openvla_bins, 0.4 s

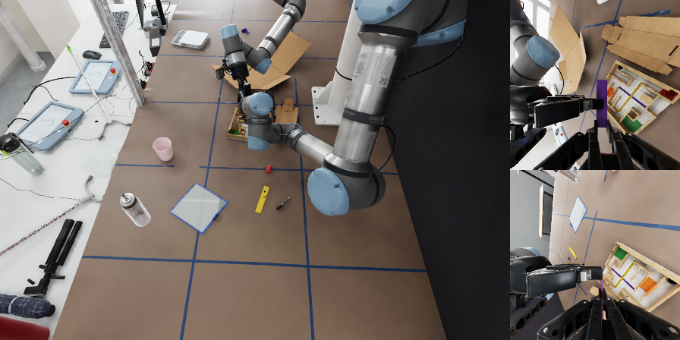R -27 -286 1276, 27 94 21, -27 -14 95, 4. L -61 -262 1258, -27 -14 95, 27 94 21, 21. Camera 1020, -1 -57 -82

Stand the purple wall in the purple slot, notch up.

128 128 128 128 128 128 0 128 128 128 128 128 128 126
